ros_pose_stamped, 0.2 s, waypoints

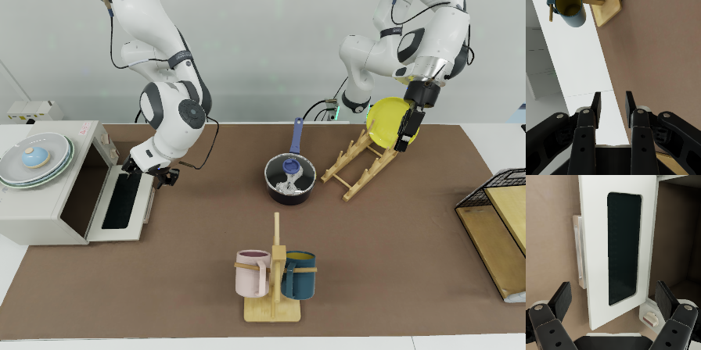R 530 -378 147, -1 -57 -82, 0 -82 57, 85. L 540 337 312, 67 -31 -67, -61 28 -74, 30. Camera 1043 -39 889, -58 2 -81, 2 100 1
right_pose: {position: {x: 0.5297, y: -0.3783, z: 0.1472}, orientation: {x: 0.954, y: -0.004, z: -0.003, w: 0.301}}
right_gripper: {position: 0.0849}
left_pose: {position: {x: 0.5404, y: 0.3368, z: 0.3118}, orientation: {x: -0.492, y: 0.770, z: -0.343, w: 0.217}}
left_gripper: {position: 0.0303}

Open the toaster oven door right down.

finished: true
